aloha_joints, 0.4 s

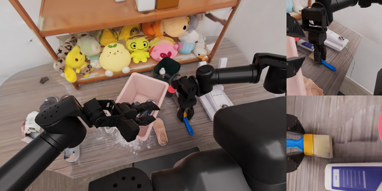R joints -76 -34 103 -98 -175 32 -77, 264 -90 18, -41 -6 -91, 14 -99 0, 37. L joints -66 101 -75 -141 12 -24 -37, 253 118 250, 14 -80 -58, -54 43 -72, 44. Camera 70 200 781, 46 -9 -88, -19 -98 0
[-1.151, 1.758, -1.308, -2.459, 0.215, -0.413, -0.652, 0.41, -1.329, -0.599, 1.806, -1.703, -3.056, 0.550, -1.344, 0.34]

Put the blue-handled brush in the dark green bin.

[-1.151, 1.758, -1.308, -2.459, 0.215, -0.413, -0.652, 0.42, -1.388, -0.637, 1.768, -1.790, -3.119, 0.532, -1.404, 0.00]
